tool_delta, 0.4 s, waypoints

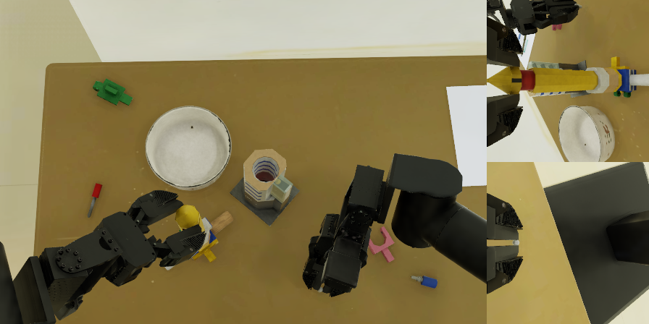R 142 1108 79, -16 86 -49, -95 1 32, 7. L -87 904 164, 57 70 43, -60 0 80, 34. Camera 1156, 0 96 27, 100 0 0

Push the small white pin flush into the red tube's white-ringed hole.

R520525442488503450493 L502500501500501500466
